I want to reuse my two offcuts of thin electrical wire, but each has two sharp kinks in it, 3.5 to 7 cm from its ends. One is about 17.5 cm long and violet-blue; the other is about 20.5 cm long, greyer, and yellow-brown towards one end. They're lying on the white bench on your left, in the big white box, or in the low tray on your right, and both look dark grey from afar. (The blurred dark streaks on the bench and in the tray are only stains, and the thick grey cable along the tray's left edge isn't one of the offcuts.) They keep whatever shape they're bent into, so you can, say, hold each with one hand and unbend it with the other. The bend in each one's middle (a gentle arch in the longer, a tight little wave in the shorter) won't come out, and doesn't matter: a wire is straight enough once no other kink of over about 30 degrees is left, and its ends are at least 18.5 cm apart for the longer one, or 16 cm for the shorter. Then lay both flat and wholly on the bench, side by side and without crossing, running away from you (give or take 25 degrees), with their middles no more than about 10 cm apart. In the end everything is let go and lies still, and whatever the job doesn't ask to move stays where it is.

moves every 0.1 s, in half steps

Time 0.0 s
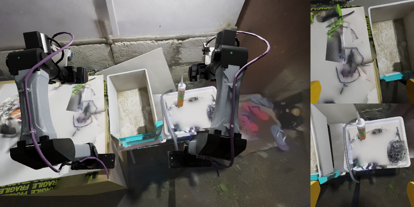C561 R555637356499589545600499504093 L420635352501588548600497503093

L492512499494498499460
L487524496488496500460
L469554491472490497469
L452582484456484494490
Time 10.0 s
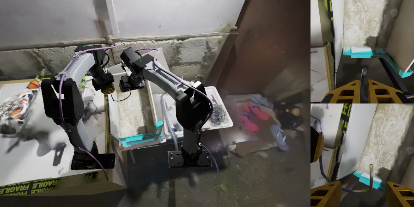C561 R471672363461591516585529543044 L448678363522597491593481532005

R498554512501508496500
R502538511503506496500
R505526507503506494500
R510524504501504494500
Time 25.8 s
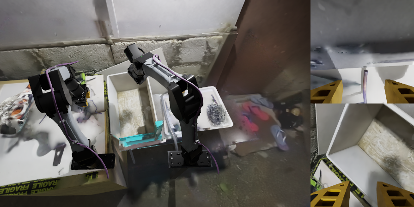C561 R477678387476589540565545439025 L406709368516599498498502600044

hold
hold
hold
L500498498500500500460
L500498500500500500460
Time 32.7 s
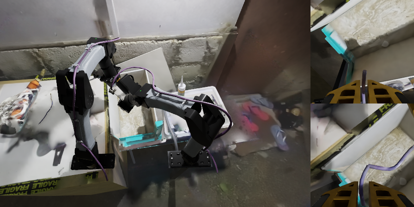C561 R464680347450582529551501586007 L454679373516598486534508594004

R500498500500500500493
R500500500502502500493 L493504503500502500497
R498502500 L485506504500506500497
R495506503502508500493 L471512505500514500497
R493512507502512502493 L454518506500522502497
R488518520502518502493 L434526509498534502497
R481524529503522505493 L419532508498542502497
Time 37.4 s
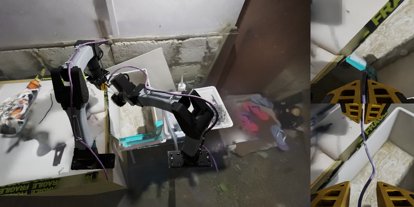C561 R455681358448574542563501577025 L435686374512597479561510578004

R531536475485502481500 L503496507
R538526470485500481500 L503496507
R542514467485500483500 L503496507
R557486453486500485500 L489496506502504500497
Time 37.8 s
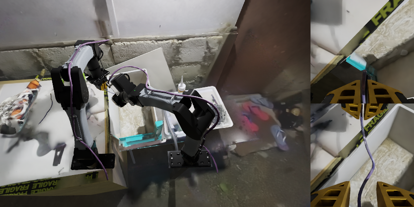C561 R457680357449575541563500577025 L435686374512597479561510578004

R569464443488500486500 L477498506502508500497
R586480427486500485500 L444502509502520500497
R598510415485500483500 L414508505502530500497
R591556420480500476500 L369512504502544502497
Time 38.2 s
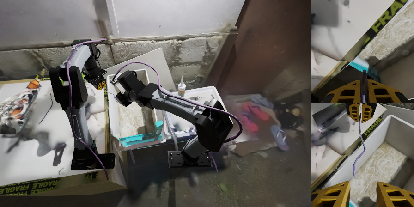C561 R465667351445571544563501577025 L429687376512597480567507574004

R577582430478500474500 L342514501502554502497
R551578452480502474500 L329514501503564505497
R541570462482502477500 L328516497505572505497
R531554471483502481540 L331518493505576505497
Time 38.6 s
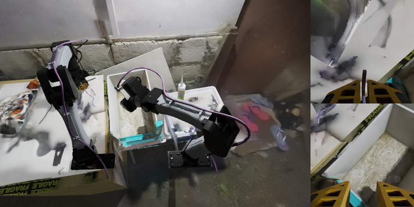C561 R470671347448574542563500578034 L404690375507598480582506557004

R531550473485502483540 L330520497507578507497
R529550473485502483540 L327528503508578510497
R529550473485502483528 L327536505510580512497
R526544476484502485519 L346554508508572512497
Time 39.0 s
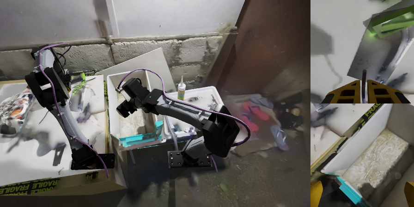C561 R471673345449576541563500578088 L383693373501598481595506532004

R521532483488502488505 L366568509508564512497
R514520490491502492500 L408568515508546512497
R507512493495500495500 L440562518508532512497
R503508496 L467550513505520509497
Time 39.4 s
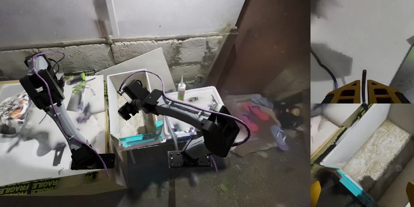C561 R473676343454580538564501577092 L368703373494599485599508510004

R500506498 L480544511503512507497
R498504500 L483536505501508506497
L485530504501506504497
L487524502501506504497
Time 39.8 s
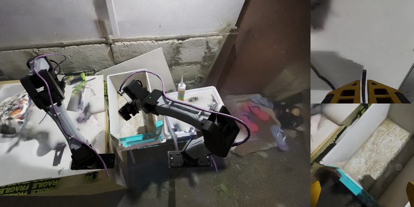C561 R474677343454581537564500577092 L367706374493599486599508508004

L487520502499504504497
L488518500499504504523
L488516500499504504523
L488514500499504504518
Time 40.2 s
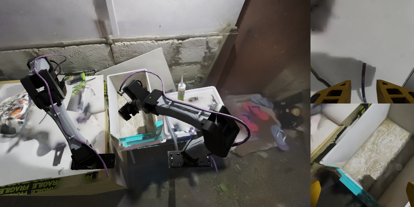C561 R474677343454581537564500577092 L367707374493599486599508507025

L488514500499504504500
L490514498
L492512497
L496506497
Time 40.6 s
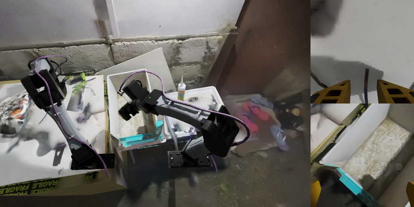C561 R474677343454581537564500577092 L366709374491599486599510505026

L498488500
L500472500
L500438500
L502402502
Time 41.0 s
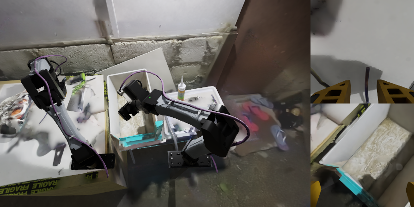C561 R474677343454581537564500577092 L366707375491599486599510505026

L501376504
L506370499
L513400486496498497540
L518430477493498495540
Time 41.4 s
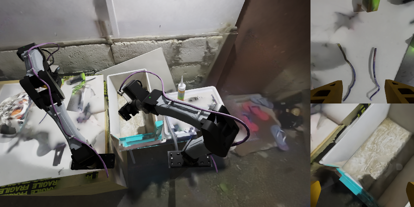C561 R474677343454581537564500577092 L364690378488599490599513506054

L521464475489498492540
L515472482493498495529
L510478490496500497520
L510484492496498497506
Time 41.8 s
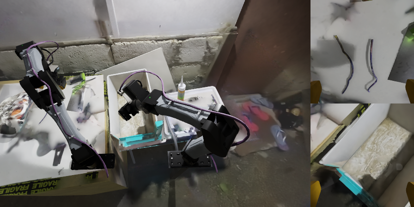C561 R474677343454581537564500577092 L365688376490599487599511505092

L509486493
L507484493
L507486495
L504490499
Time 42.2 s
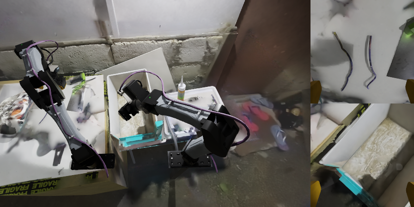C561 R474677343454581537564500577092 L366687375491599486599510505092

L504494501
L502494502
L502498502
hold
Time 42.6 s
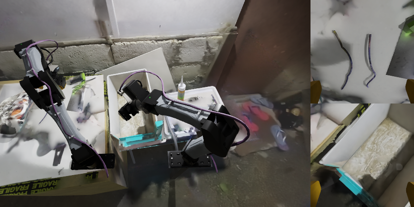C561 R474677343454581537564500577092 L366686375491599485599510505092

hold
hold
hold
hold
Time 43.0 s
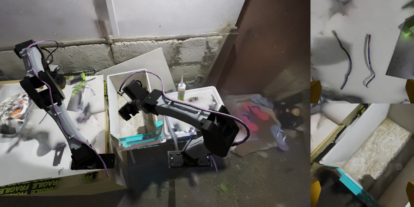C561 R474677343454581537564500577092 L366686375491599485599510506092

hold
hold
hold
hold
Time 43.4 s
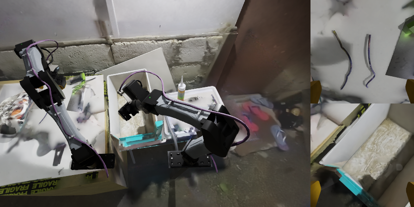C561 R474677343454581537564500577092 L366686375491599485599510506092

hold
hold
hold
hold
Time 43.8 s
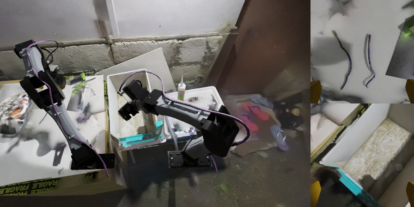C561 R474677343454581537564500577092 L366686375491599485599510506092

done
